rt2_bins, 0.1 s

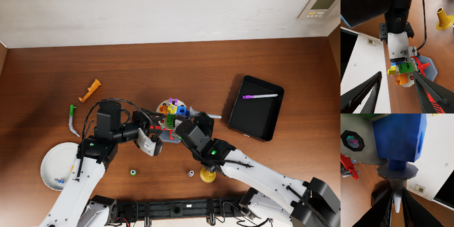R 307 -100 157, 82 -16 -55, 54 -6 84, 19. L 262 51 221, 32 -83 -45, -55 22 -80, 63. Camera 30 31 903, 37 -2 -93, -5 -100 0

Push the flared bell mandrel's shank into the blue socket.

0 129 130 129 130 128 130 147 128 128 128 128 128 128 83
